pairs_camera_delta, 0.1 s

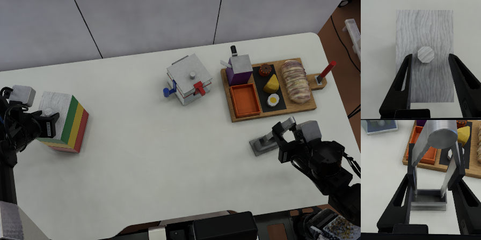R 275 27 790, -31 -62 72, 94 -32 13, 46. L -347 -13 773, 9 -38 92, 99 11 -5, 46. Camera 922, 0 -33 -95

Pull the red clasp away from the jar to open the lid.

R: position x=+0 y=+0 z=+0 rotation rx=+0.0 ry=+0.0 rz=+0.1 grip=-3 | L: position x=+35 y=-9 z=-13 rotation rx=+2.8 ry=-0.7 rz=-0.3 grip=+1
